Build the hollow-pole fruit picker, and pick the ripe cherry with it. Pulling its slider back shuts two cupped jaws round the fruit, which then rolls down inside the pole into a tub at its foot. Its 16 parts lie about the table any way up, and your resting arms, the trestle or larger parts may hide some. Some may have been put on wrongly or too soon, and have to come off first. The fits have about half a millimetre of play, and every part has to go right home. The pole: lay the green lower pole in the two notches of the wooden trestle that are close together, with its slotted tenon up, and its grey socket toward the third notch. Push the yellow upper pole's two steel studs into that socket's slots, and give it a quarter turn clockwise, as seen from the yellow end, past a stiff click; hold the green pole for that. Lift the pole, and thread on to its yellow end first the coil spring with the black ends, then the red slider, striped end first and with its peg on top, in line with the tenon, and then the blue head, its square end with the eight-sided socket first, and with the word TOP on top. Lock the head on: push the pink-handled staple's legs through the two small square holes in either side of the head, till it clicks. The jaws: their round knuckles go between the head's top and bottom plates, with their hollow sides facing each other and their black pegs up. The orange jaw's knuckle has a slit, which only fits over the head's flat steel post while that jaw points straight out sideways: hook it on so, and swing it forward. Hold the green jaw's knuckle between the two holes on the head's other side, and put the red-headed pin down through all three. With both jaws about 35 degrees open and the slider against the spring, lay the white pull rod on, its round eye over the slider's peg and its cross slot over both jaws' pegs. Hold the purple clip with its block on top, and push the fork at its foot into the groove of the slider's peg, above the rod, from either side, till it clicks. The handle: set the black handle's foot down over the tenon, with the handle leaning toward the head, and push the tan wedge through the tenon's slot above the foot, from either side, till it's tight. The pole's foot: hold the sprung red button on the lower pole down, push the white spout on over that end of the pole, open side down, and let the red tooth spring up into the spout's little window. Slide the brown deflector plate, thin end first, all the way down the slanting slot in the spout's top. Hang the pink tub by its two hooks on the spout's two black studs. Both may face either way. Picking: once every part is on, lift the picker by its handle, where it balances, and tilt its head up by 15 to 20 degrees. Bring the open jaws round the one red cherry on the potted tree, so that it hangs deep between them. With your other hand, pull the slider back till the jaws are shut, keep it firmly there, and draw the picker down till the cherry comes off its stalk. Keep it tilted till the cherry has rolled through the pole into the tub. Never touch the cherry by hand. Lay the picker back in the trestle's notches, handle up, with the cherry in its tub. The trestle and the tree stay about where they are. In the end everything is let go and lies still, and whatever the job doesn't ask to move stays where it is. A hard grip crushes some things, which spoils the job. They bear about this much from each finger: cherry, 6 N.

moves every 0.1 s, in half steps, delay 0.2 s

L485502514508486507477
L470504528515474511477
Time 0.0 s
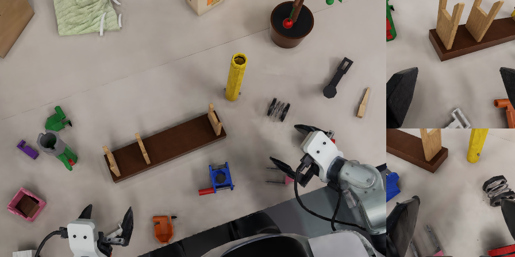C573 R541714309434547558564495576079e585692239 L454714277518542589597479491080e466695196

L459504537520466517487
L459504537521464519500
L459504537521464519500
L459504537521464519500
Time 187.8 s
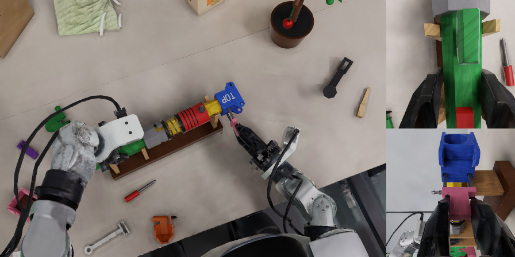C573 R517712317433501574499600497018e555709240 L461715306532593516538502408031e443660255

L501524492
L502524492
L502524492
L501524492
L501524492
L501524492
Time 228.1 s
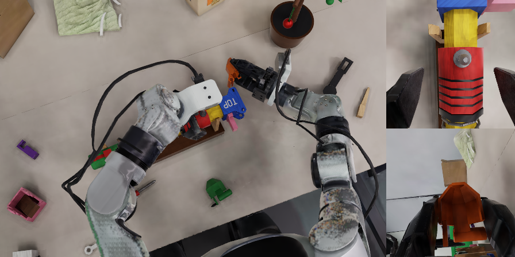C573 R515711351416507553500599488040e560689290 L500712322539591516538500407068e464666274

L501510498
L501508498
L501508496
L501506496
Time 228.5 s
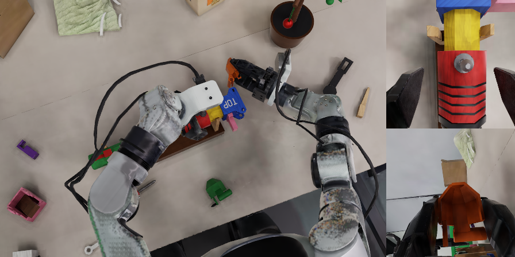C573 R515711351416507553500599488040e560689290 L500713322539591516538501407068e465667275

L501506496
L501506498
L501504498
hold
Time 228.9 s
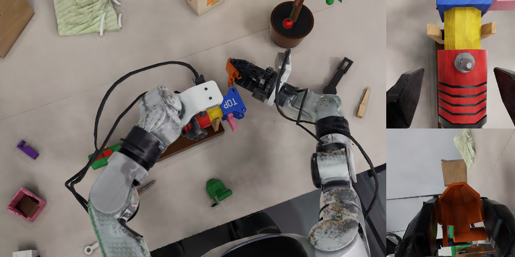C573 R515711351416507553500599488040e560689290 L500714322538591516538500407068e465667275

hold
hold
L500500500500498500460
L500500500500498500460
L500500500500500500460
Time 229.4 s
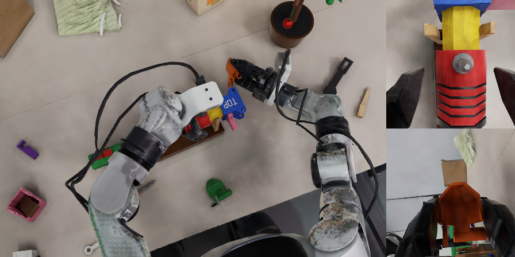C573 R515711351416507553500599488040e560689290 L500714322538591516538500407055e465667275

L503500499499500497460
L501500498499500497460
L500500500501500498460
hold
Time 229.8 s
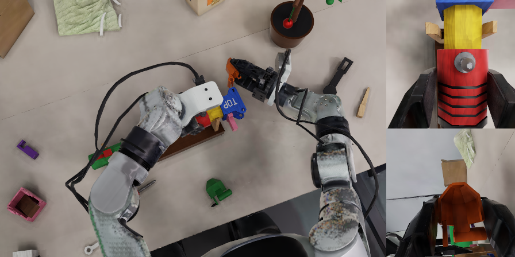C573 R515711351416507553500599488040e560689290 L500714322538591516538500408041e465667275

hold
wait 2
R498500493501500498490
R497500489502502494490
R495492488506502494490
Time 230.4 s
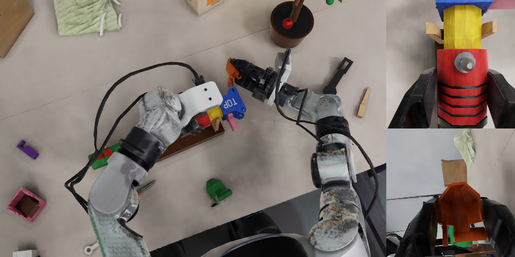C573 R515712350416508553502599487040e560691288 L500714322539591516538500407041e465667274

R493486489510502495490
R495488496507502498490
R496492499
R499494502
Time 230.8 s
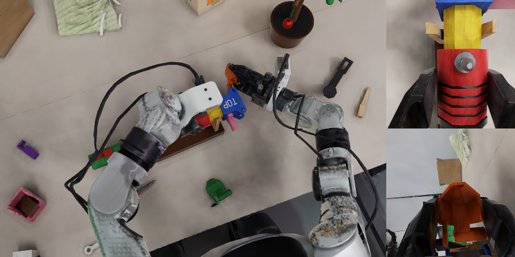C573 R514712347416510554505599490040e561695284 L500714322539591516538500407041e465667274

R500496500
hold
hold
hold
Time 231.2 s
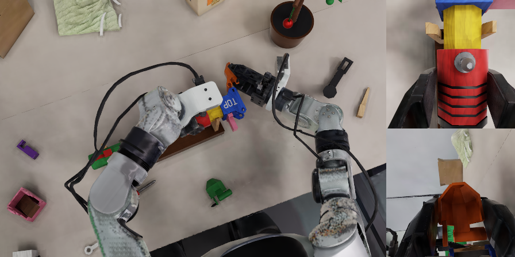C573 R515711348417509554505599491040e561696283 L500714322539591516538500407041e465667274

R501500496
R502500494
R502498492
R502498492
R502498494
hold
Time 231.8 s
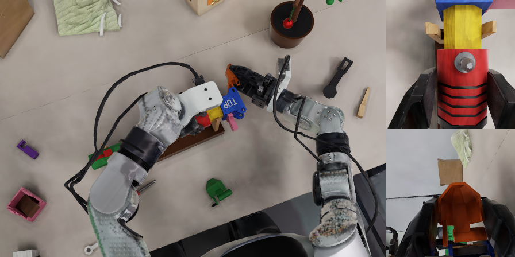C573 R515711347417509555505599491040e562697282 L500714322539591516538500407041e465667274

hold
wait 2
R501500498
R501500496
R502500494
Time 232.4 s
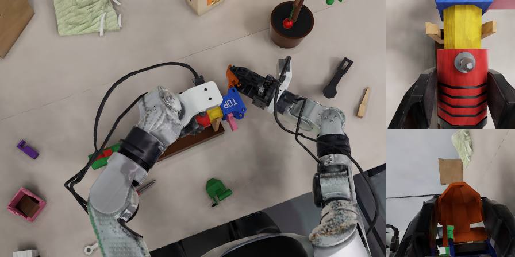C573 R515711346417509555505599491040e562697281 L500714322539591516538500407041e465667274

R502500494
R502500494
R500500500
hold
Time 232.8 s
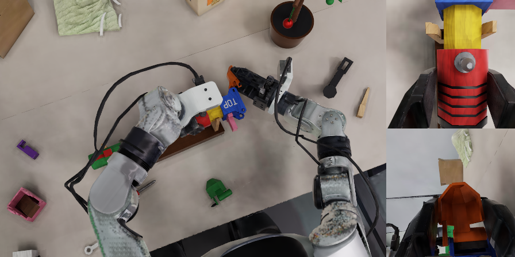C573 R516711346417509555505599491040e562698281 L500714322539591516538500407041e465667274

hold
hold
hold
R501502503499502504490
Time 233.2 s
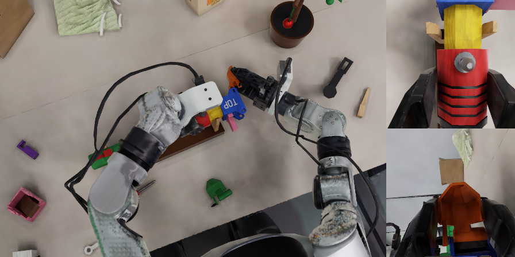C573 R516711346417509555504599491040e562698281 L500714322539591516538500407041e465667274

R501504503498502508490
R501504503498500508490
hold
R501504496
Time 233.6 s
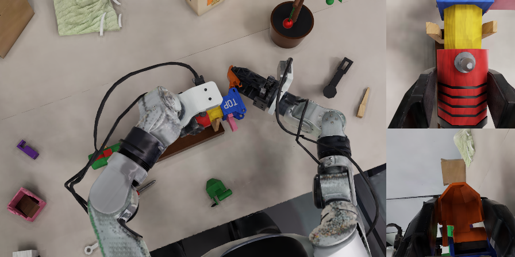C573 R516711346417506555500599490040e562697281 L500714322539591516538500407041e465667274

R502502494
R502502494
R502500494
R502500492
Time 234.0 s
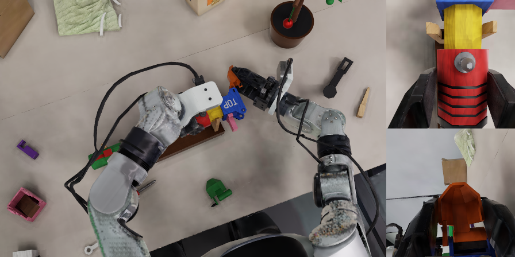C573 R516711346417506555501599490040e562697281 L500714322539591516538500407041e465667274

R500500500
R500500500500500500490
hold
hold
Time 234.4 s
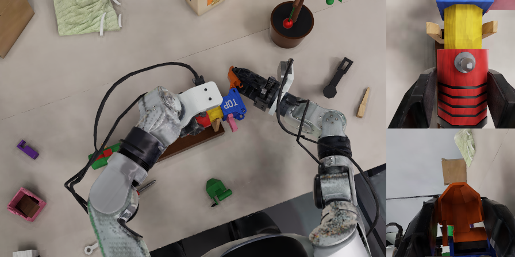C573 R516711346417506555500599490039e562697281 L500714322539591516538500407041e465667274

hold
hold
hold
R499502497499500502490
hold
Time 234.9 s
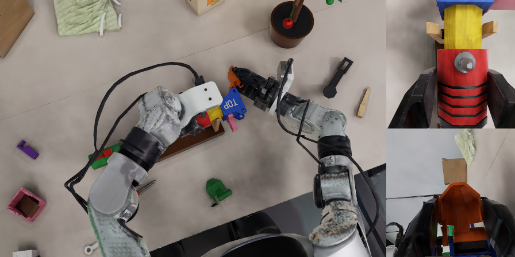C573 R516711346417506555501600490039e562697281 L500714322539591516538500407041e465667274

hold
hold
R499502497
hold
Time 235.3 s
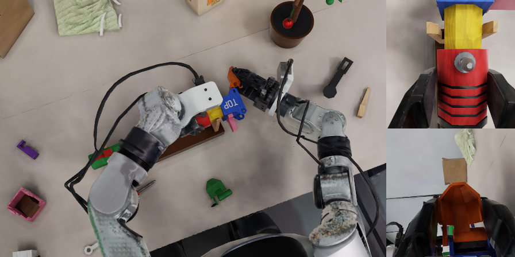C573 R516711345417505555500599490039e562698281 L500714322539591516538500407041e465667274

hold
hold
R499500497
hold
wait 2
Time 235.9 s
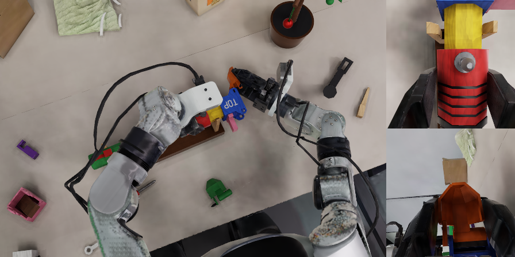C573 R516711345417505555500600490039e562698281 L500714322539591516538500407041e465667274

Re490506499
Re490506499
hold
hold
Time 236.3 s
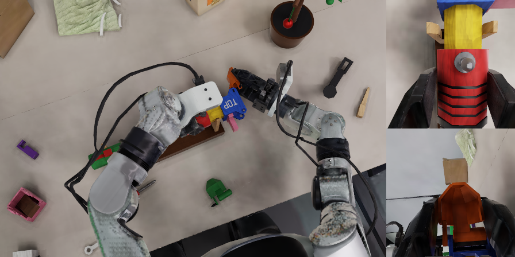C573 R516711345417505555499599490039e561698280 L500714322539591516538500407041e465667274

hold
hold
hold
hold
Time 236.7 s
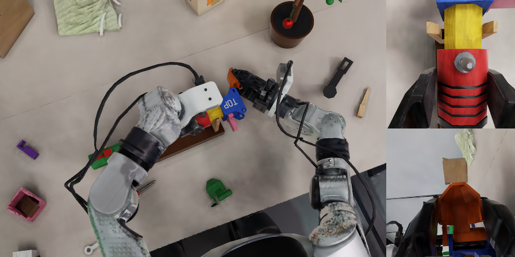C573 R516711345417505555500599490039e561699280 L500714322539591516538500407041e465667274

hold
R501498498
R501498496
R502498494
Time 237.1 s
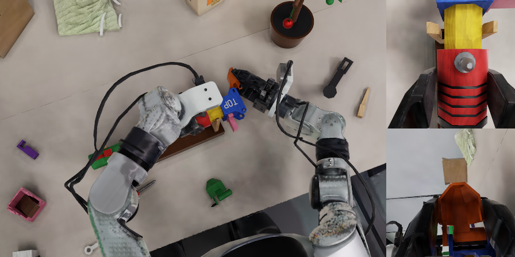C573 R516711345417506555500600490039e561699280 L500714322539591516538500407041e465667274

R502498492
R502498492
R502498492
R502498492
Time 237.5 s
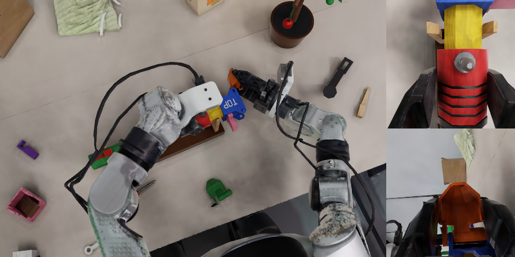C573 R516711344417506555501600490039e561699279 L500714322539591516538500407041e465667274

R502498494
R501498496
hold
hold
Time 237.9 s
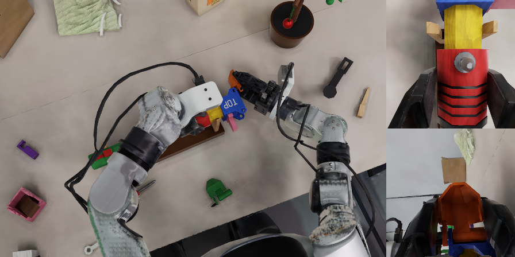C573 R516711344417506555501600490039e561700279 L500714322539591516538500407041e465667274

hold
hold
hold
R503500499500512500509
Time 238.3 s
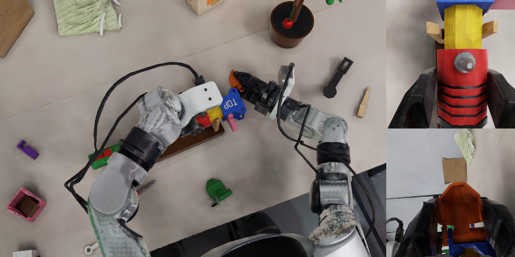C573 R517711344417506555500600490039e561701277 L500714322539591516538500407041e465667274

R507500498500524500500
R511498497501534498500
R511498497499536497500
R511498497499536496500
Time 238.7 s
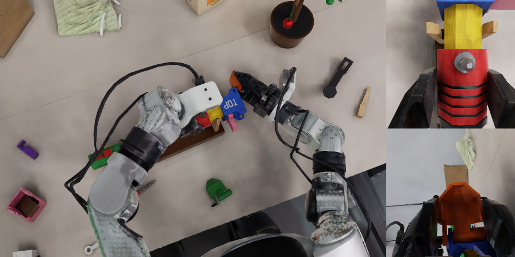C573 R518711343425505566497599490040e558704272 L500714322539591516538500407041e465667274

R509498497501536496500
R508498494502522494500e459512464
R508498494502510494500e476506482
R505500491
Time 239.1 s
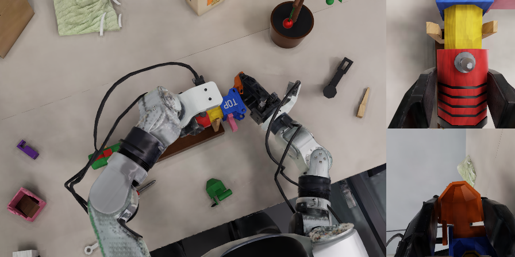C573 R520711343441505580494599489040e552709263 L500714322539591516538500407041e465667274

R504500489
R504500489
R504500489
R502500488
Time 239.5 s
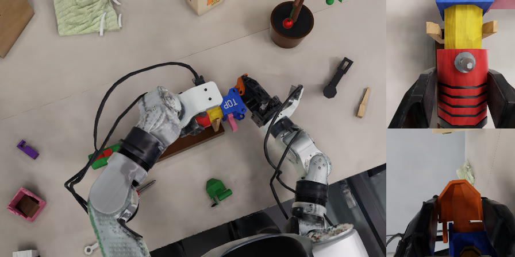C573 R521711341441506580496599490040e550709261 L500714322539591516538500407041e465667274

R499500491e502502492 Le502498501
R499500491
R499500491
R499500491
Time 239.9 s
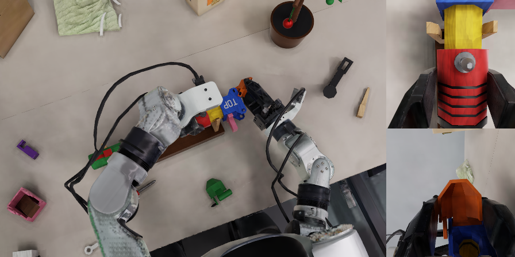C573 R522711340441506580496599490040e550710259 L500714322539591516538500407041e465667274

R499500491
R496500494e502500494 Le502500501
R496500494
R496500494
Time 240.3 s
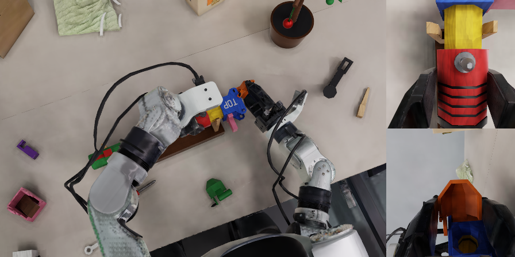C573 R523711339441506581496599490040e550710258 L500714322539591516538500407041e465667274

R497500497
R495500496
R494500498
R496500499
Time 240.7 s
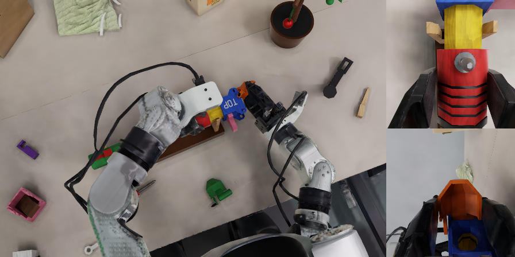C573 R523711339441506581496599490039e550710258 L500714322539591516538500407041e465667274

R496500499
R496500499
R496500499
hold
hold
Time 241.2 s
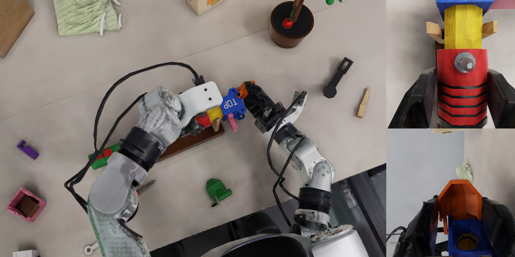C573 R523711338441506581496599490039e551710258 L500714322539591516538500407041e465667274

hold
R498500499500500500516 L502500501500500500516
R499500497500500500516 L500500500500500500516
R502502501500502500509 L502498501500500500513
R504502501 L505498497
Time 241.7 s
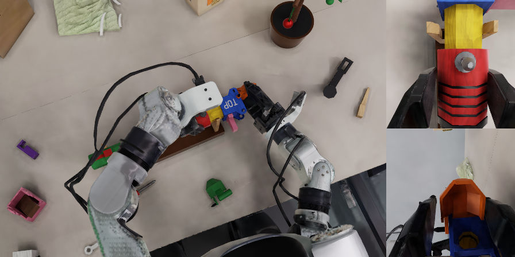C573 R522711338440506580496599490054e551710258 L499715322538591517538501408053e465667274

R504502501
R502504501 L503498499
hold
R513502485 L495480496
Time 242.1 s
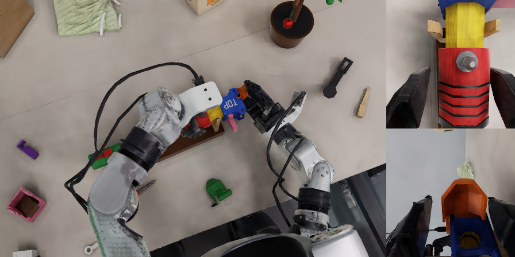C573 R522711338441505580496599490054e551710257 L499715322538591517538501408055e464667274

R521502473 L489466494
R523494468 L487460494
R519488473 L492466493
R516490478 L492472493
R512492483 L494476494
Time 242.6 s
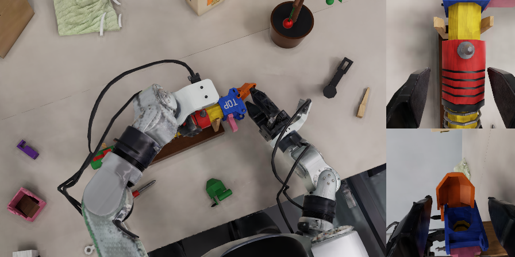C573 R526712333441507580497599489054e552710253 L497709321538591517539501408055e462664274

R511492485 L495480496
R513494487 L497480497
R513494487 L494480498
R513494487 L494480498
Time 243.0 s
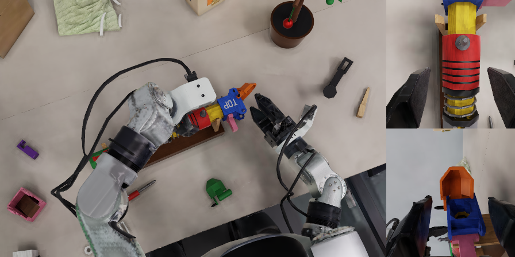C573 R528711330441506580497599490054e553710250 L496706320538591516538501408055e461662273

R510494489 L496486499
R506496494 L498492499
R503496499 L500494500
R503496499 L500494500
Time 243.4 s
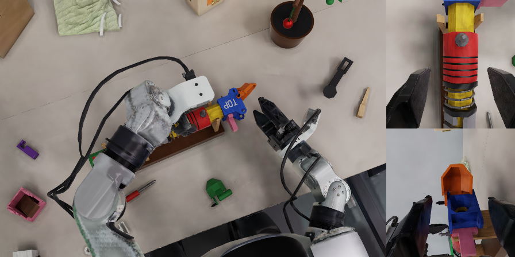C573 R529711329441506580497599490054e554710249 L495704320538591516538501408055e460661273

R503496499 L499494502
R503496499 L499494502
hold
hold
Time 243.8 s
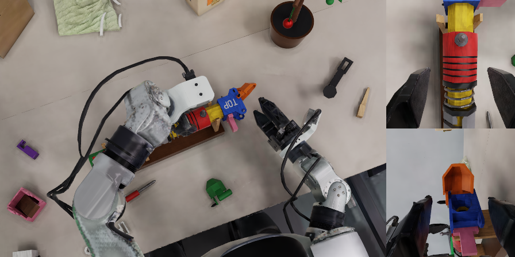C573 R529711329441506580496599490054e554710249 L495704320538591516538501408055e460661273

hold
hold
R492488474508492490500 L496496494500500500477
R483476448514484482500 L489494490501500498477
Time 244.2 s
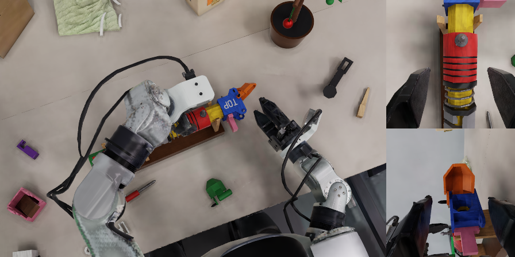C573 R529710329441506580496599490054e554710248 L495704320538591517538501408055e460660272

R480474445515484480500 L491494489501500498487
R475470441518482478500 L494494485
R475468435520480477500 L491496482499500496500
R477472442517482480500 L490498486
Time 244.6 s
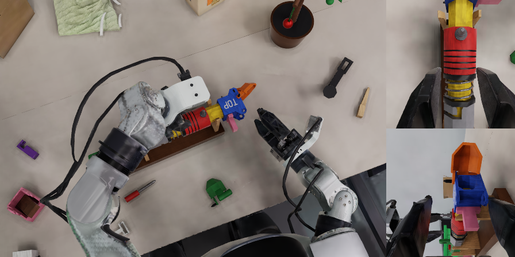C573 R527706320435506576507600498054e556709243 L493702319539590517538501408033e458660271

R477472442519482479500e500494473 L492498485
R475470435522480478500e503492472 L492494485499500496500
R481480448517484480500 L492496487
R484486453521482481500 L492496485
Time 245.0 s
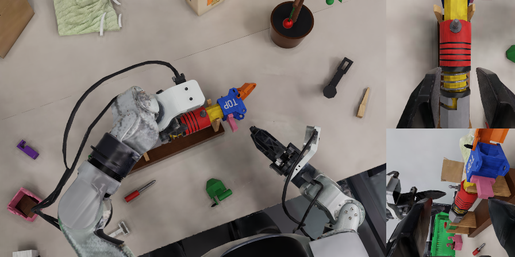C573 R523701308427506568519597512054e557708238 L491700316541590518539501408033e455660269

R484490453526478483500 L489496482501498496500
R484498453533474483500 L485494481
R486504460534472486500 L488492479499500496500
R489512469533474488500 L489490482499500496500
